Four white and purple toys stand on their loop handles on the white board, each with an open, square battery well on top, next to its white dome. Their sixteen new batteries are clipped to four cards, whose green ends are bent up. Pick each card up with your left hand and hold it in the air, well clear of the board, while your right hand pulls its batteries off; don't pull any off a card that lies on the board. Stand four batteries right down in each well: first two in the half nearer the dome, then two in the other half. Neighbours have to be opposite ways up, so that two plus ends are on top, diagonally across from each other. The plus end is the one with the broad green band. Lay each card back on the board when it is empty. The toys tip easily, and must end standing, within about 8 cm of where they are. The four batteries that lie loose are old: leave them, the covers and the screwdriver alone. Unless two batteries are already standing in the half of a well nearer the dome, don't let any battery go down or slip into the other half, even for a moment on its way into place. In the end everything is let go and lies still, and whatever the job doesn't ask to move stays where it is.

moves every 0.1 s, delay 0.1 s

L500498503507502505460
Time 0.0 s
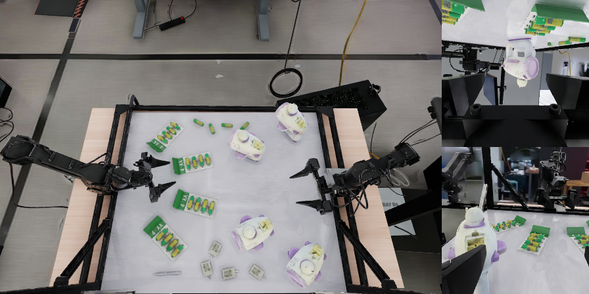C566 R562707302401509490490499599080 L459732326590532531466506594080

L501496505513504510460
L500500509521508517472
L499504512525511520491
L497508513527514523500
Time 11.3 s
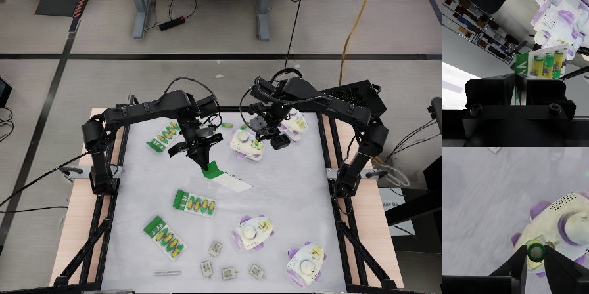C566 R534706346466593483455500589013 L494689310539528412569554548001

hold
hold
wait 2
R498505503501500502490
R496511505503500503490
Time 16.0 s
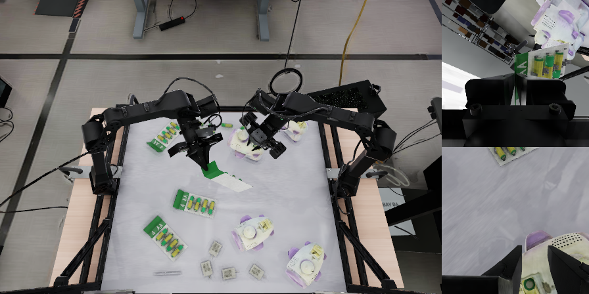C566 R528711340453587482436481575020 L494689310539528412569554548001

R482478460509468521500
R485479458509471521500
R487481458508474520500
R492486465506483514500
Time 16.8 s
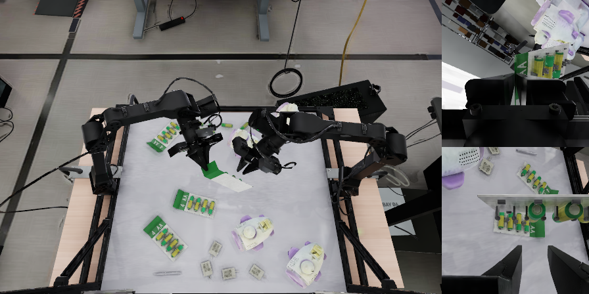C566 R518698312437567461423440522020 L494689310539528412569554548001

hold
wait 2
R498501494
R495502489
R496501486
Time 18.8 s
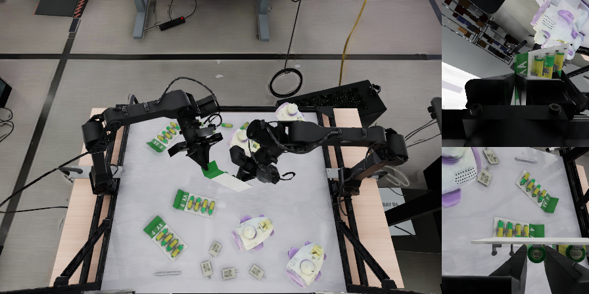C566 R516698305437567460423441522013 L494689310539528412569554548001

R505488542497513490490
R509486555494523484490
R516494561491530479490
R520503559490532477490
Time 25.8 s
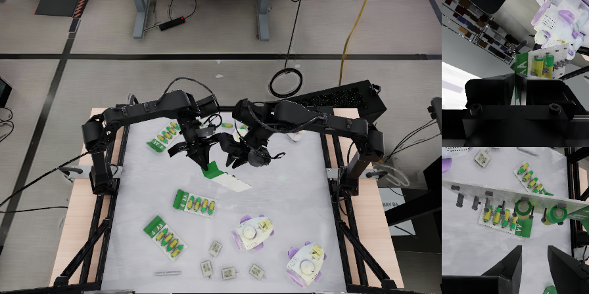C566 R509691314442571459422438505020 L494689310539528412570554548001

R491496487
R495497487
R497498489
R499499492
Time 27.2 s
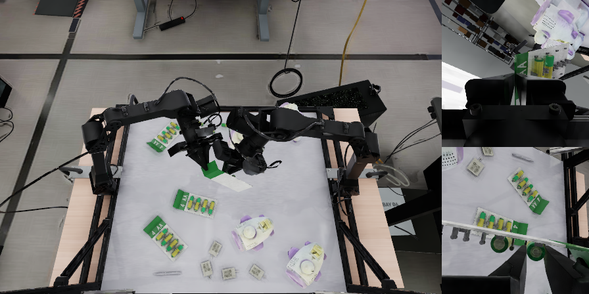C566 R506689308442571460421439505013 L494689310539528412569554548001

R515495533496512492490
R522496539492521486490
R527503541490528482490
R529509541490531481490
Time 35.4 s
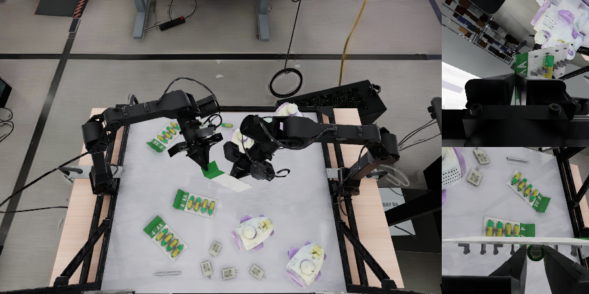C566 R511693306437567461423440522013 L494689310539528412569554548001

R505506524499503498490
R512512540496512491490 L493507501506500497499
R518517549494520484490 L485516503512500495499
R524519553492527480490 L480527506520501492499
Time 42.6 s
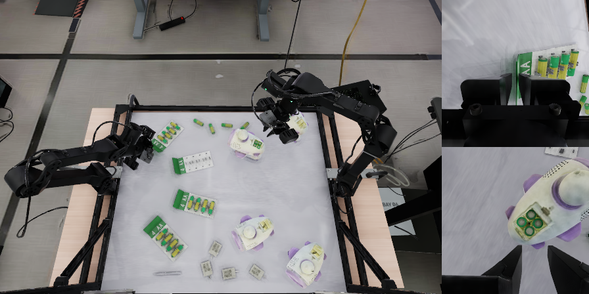C566 R542708353466593486457497590020 L431754364535582546550442564005

hold
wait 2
R499495500499505499500
R499491501499509499500
R497490501499516500500 L499490500
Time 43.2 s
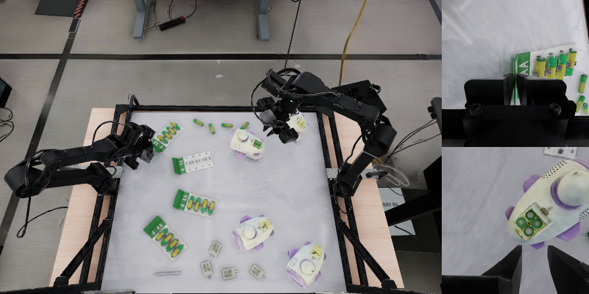C566 R542706353466593487460498592020 L432754364535582546550442564002

R496492501499520501500 L499479500
R496492502498524501500 L509464510507506506498
R495493503497526502500 L519454520515513512498
R495493503496527503500 L528446526521518518499
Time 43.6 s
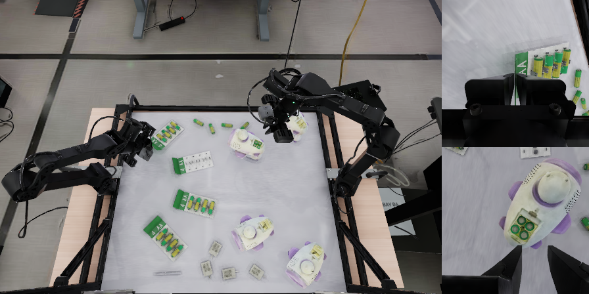C566 R541704354463593495483499599020 L432748364533583545554444563002

R495493502496527504500 L533445527523519521499
R495494502496526504500 L538445523524519522499
R495494503495526505500 L541446520523519522499
R495493503495526507500 L544446515523518522499
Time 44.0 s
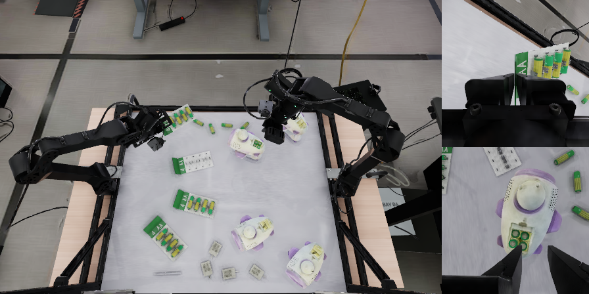C566 R539701355460591505521503598020 L445728374525575561582450527002

R494493503494526507500 L546447511523517522499
R494493503494526508500 L548449504523516522499
R494493503493525508500 L549449499523515522499
R494492504493525509500 L550451492522513521499
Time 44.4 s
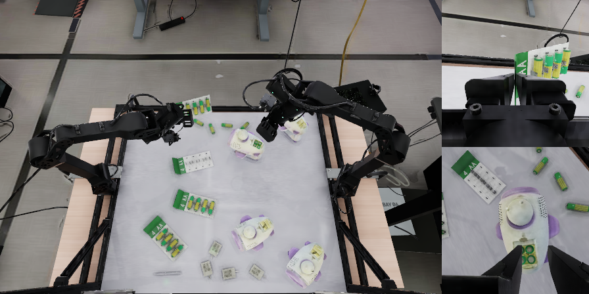C566 R537698357455588516557515581020 L466706377521559578597481488002

R494492504492524510500 L550453488522512521499
R495492505492523511500 L549456481522510521499
R495492505492522510500 L549457476522509520499
R495493506493519509500 L546462471520508519499
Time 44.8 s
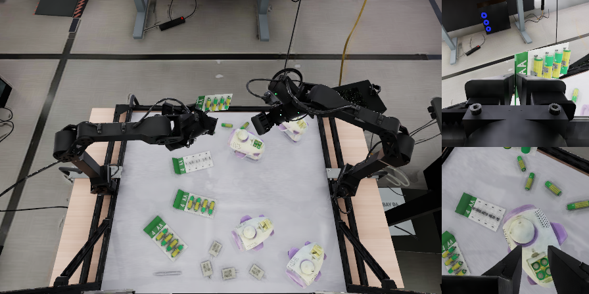C566 R535695359450583523577531556020 L486689371521539590594518470002

R495494507494516508500 L543467469518506517499
R495495508496511506500 L534479475514504512499
R496496508498507504500 L527487481509502507499
R497498505499503502500 L514493491504500503499
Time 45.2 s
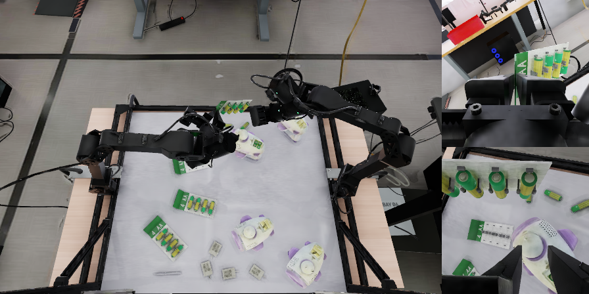C566 R534693362447580528583541537020 L502679360522523595584545469002

R499499502 L504495497
L500497500
L500497500
L500497499
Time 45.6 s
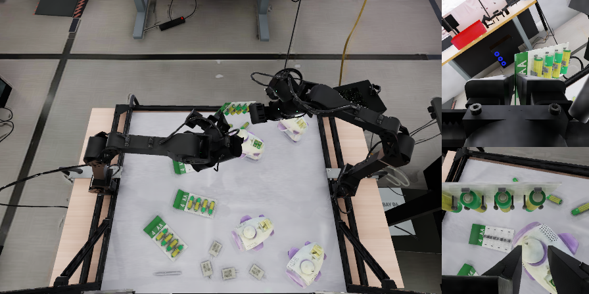C566 R533693363447580529583542536020 L504679359522521595583548471002

L500497499
L500497500
hold
hold
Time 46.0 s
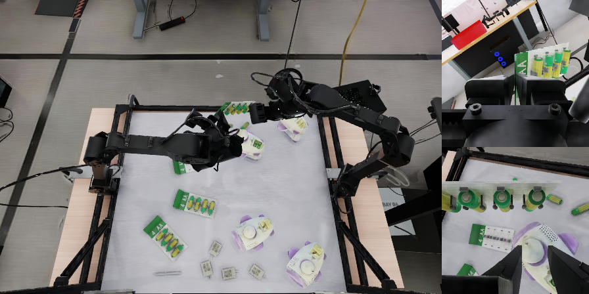C566 R533693363447580529583542536020 L504678359522521595583548471002

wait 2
R497501506500500502500
R494502512500499504500
R492501517500499505500
R491500518500499505500
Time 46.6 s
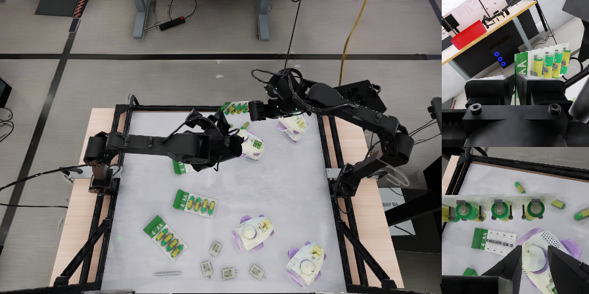C566 R532693366444578529582545536020 L504678359522521595583547471002

R492499515501499503500
R494498512
R496498509
R497498507
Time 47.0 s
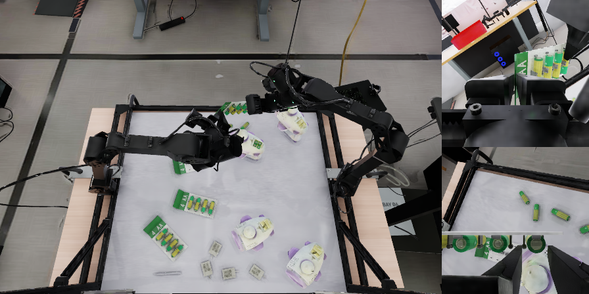C566 R529693372441576529580548537020 L504678359522521595583547471001

R498499503500500500481
R499501501500500500481
R500501500500500500488
R500501500500500500489
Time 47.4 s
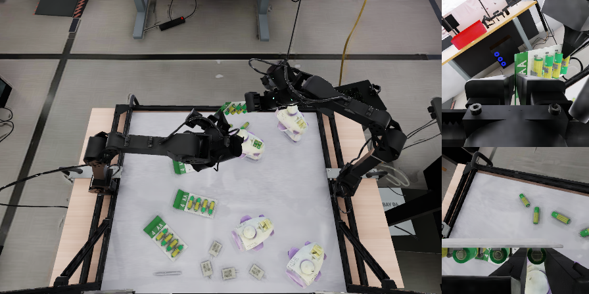C566 R529693374441576529580548537013 L504678359522521595583547471001

R500500500500500500489
R501501498
R502501496
R509502488
R516503480500501499490
R536506485500505494490
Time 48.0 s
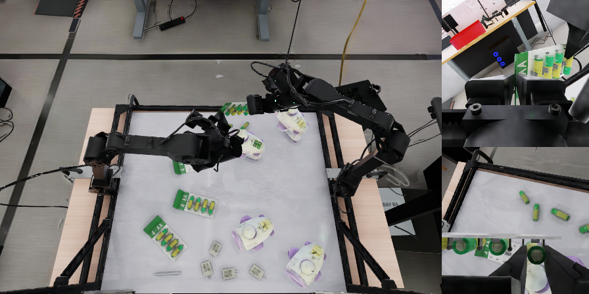C566 R531693370441576528580548537013 L505678359522521595583547470001

R554510495501509489490
R566514505501512484490
R569516509501513482490
R570517511500513480490
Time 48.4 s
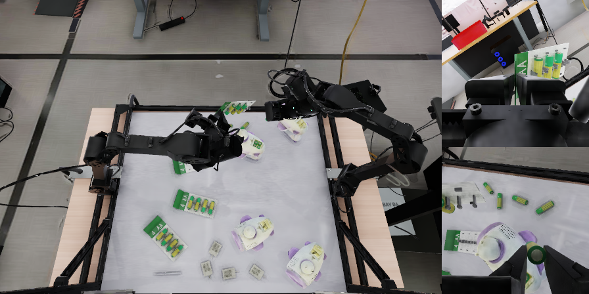C566 R552697368458584535590534526013 L504678359521521595583547471001

R569517510500513479490
R563518512498512478490
R556519515496512478490
R528518516497508485490
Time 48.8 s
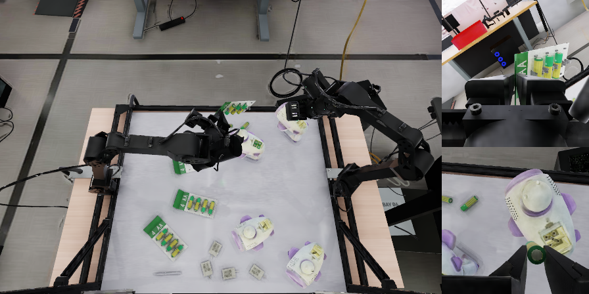C566 R579704372491592538599506510013 L504678359521521595583547471001

R503516516499504493490
R493508510
R497502503
hold
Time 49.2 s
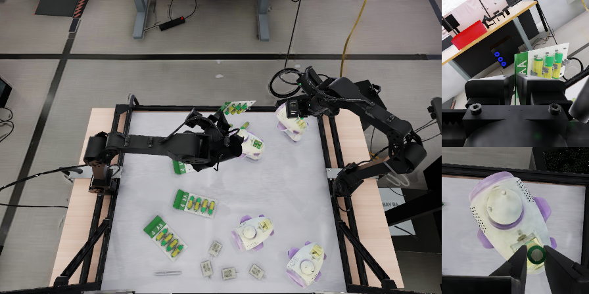C566 R582709377502593536600496505013 L504678359522521595583547471001

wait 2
R501502501
R501503501
R502503501
R502504500
R501505500500501501490
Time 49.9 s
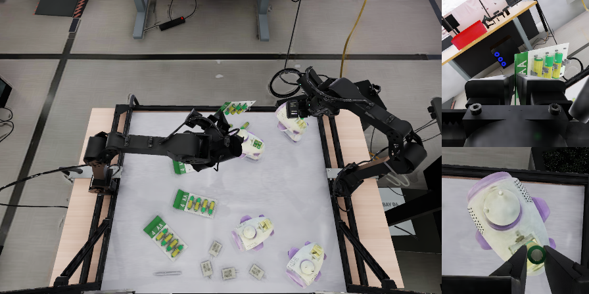C566 R583710377503593536600496504013 L504678359522521595583547471001

R500503500
R501503500
R501504500
R500504500
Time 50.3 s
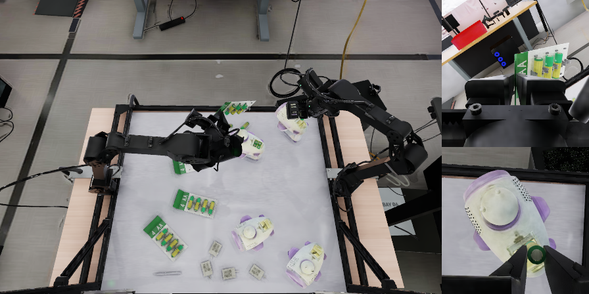C566 R583711377502593536600496503013 L504678359522521595583547471001

R500504500
R500505500
R500504500
R500504500
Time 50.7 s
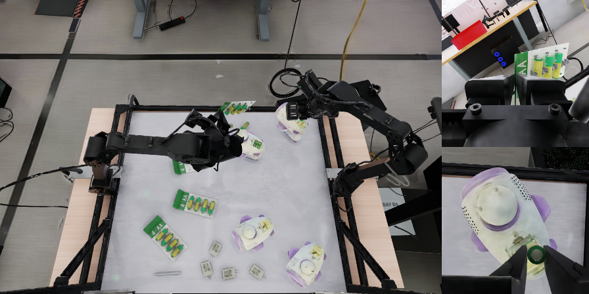C566 R583713377502593536600496503013 L504678359522521595583547471001

R500505499
R500505499
R500504500
R500504500
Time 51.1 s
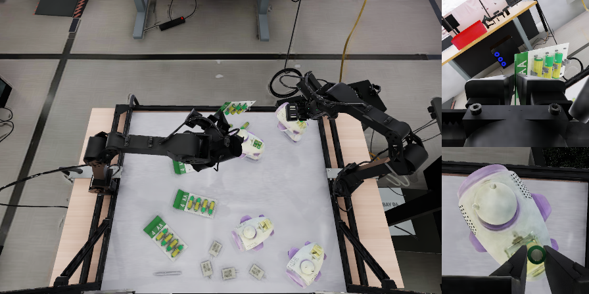C566 R583715377502593536600496503013 L504678359522521595583547471001

R500503499
R500504499
R500504500
R500504500
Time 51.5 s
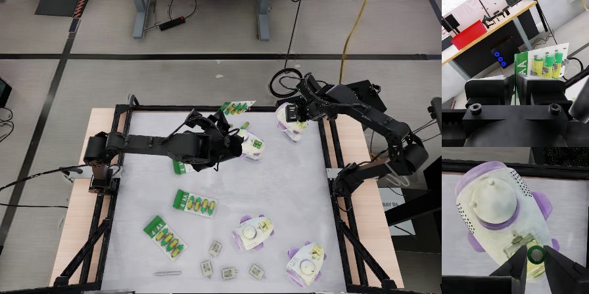C566 R584716377502593536600496503013 L504678359522521595583547471001

R500502500
hold
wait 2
R499507500501500500490
R500514500
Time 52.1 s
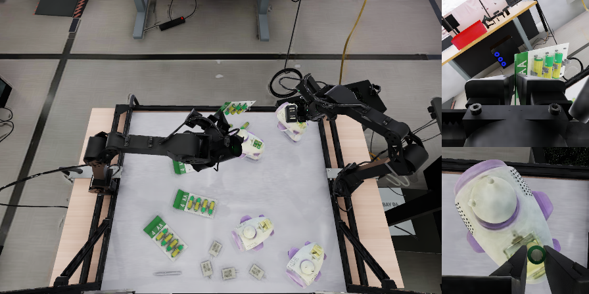C566 R583717377502593536600496503013 L504678359522521595583547471001

R500513499
R500509500
R500504500500500500514
R500502500500500500507
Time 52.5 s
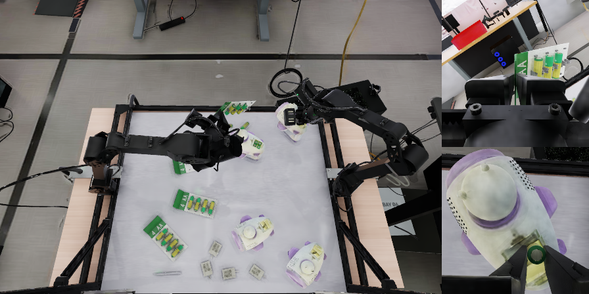C566 R583722377502593537600496503013 L504678359522521595583547471001

R500500500500500500505
hold
hold
hold
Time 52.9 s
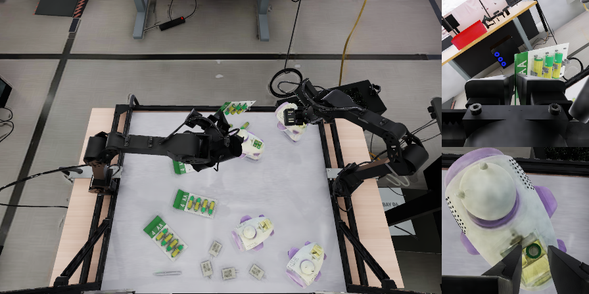C566 R583722377502593537600496503020 L504678359522521595583547471001

R500490500
R499479500
R489464500501498503500
R480456500502497506500
R462457496503494511500
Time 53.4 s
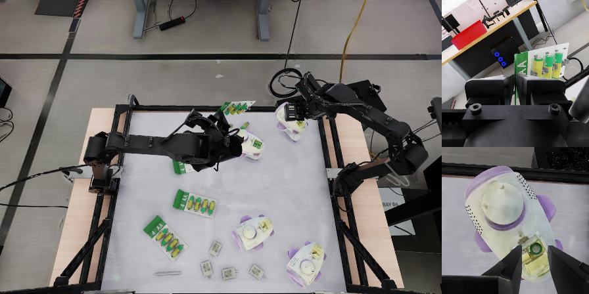C566 R581712378499592538600499505020 L504678359522521595583547471001

R449462492503491514500
R441470486502489517500
R439475482502489517500
R439481477500488517500
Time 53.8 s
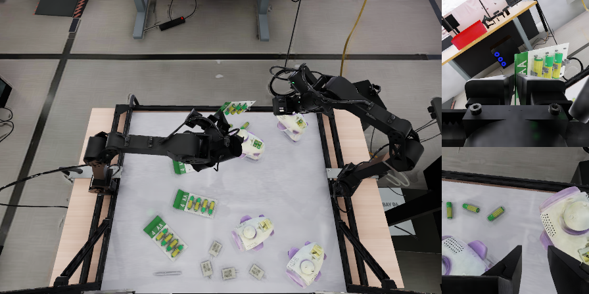C566 R560698374476588540597518517020 L504678359522521595583547471001

R439482475499487518500
R445485475498488517500
R449486476498489515500
R463490486499492510500
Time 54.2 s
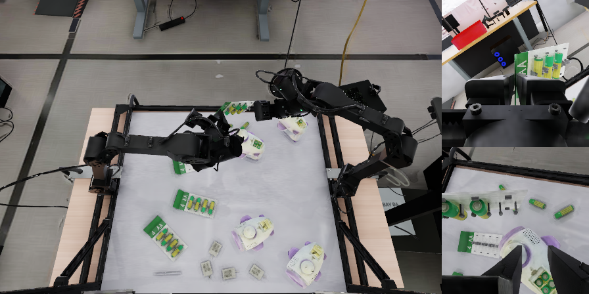C566 R536692365450580533586540532020 L504678359522521595583547471001

R474493496499495506500
R488496501500498503500
R496499500
hold
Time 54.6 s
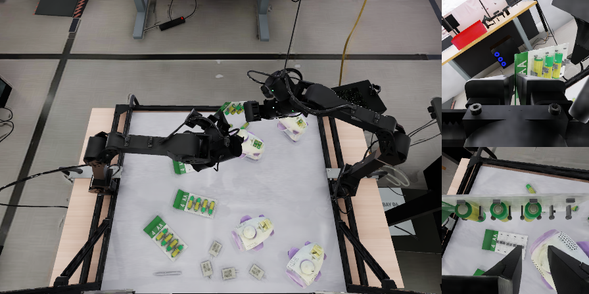C566 R527690363442576530580547536020 L504678359522521595583547471001

hold
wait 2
R496500505
R493501509499499500500
R492500512
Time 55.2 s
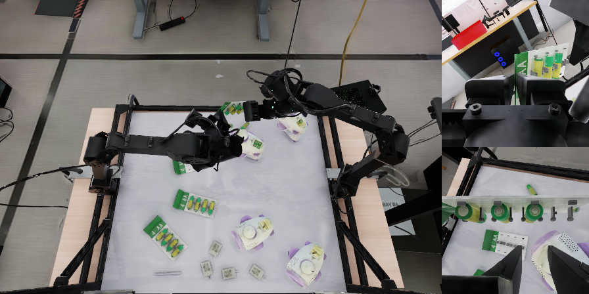C566 R527690364442576529580547537020 L504678359522521595583547471001

R493499513
R494499511
R495498509
R497498507
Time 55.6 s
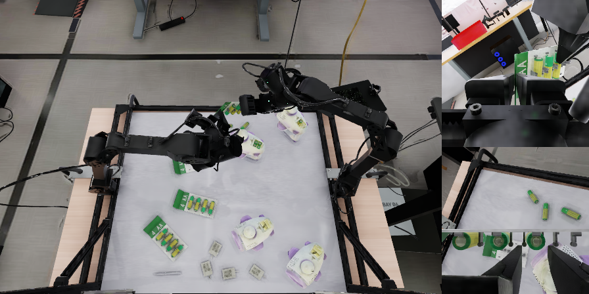C566 R524690369442576529580547537020 L504678359522521595583547471001

R498498506
R499500503500500500481
R499500500500500500481
R500500500500500500489
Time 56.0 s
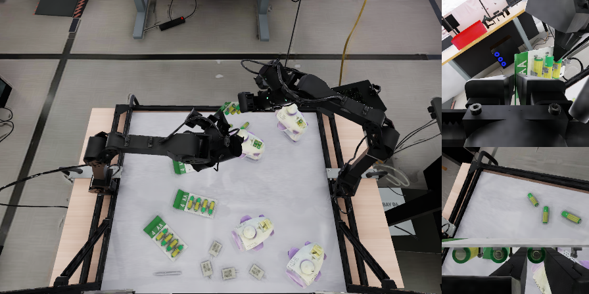C566 R523689371442576528580547537013 L504678359522521595583547471001

R500500500500500500489
R500500500500500500489
R501501498
R502501496
R509504490500501499490
R516507486500502498490
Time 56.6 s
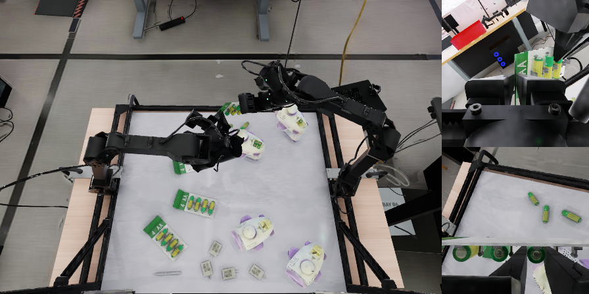C566 R524689370442576528580547537013 L505678358522521595583547470001

R534515497501507492490
R550521511501512486490
R560523518501513483490
R563524518501513482490
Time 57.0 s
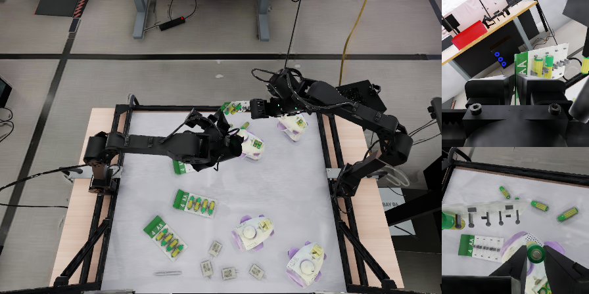C566 R539695369455583534589536528013 L504678359521521595583547471001

R565524515500513481490
R566524512499513481490
R561523507499511483490
R556523503499509484490
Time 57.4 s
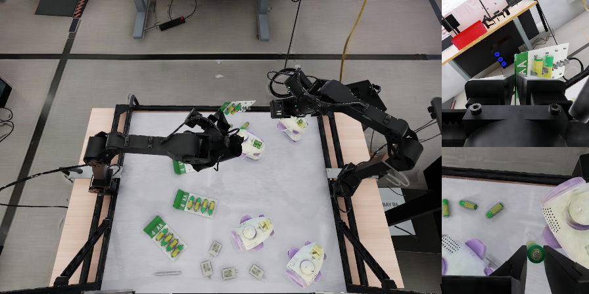C566 R565704374484591539599512512013 L504678359521521595583547471001

R538521500498506489490
R524518500499504493490
R510510500500501497490
R503503500
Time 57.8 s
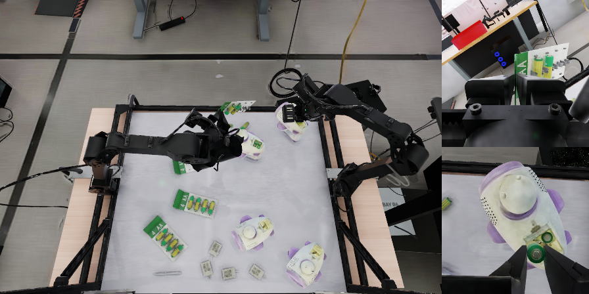C566 R579712374500592538600499504013 L504678359522521595583547471001

hold
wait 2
R500501500
R500503501
R499504502
